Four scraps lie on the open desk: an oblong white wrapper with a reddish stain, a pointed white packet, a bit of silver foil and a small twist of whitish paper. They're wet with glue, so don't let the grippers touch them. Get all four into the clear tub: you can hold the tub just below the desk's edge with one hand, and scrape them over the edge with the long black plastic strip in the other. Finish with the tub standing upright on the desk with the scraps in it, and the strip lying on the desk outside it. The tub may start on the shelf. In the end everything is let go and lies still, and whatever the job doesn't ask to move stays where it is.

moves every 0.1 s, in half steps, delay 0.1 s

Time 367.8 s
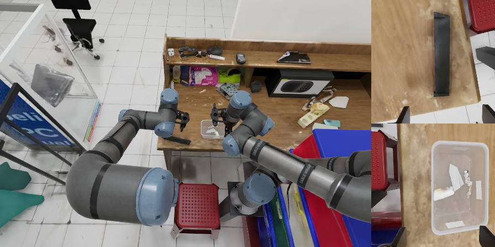C559 R560727380500599514501486599088 L483735382492600504476502403087

hold
hold
hold
hold
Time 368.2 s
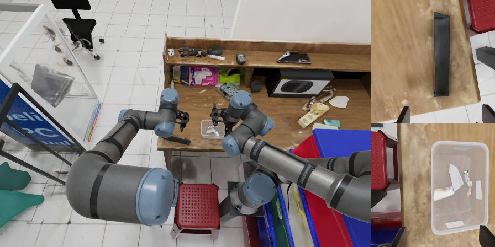C559 R560727380500599514501486599088 L483735382492600504476502403087

done
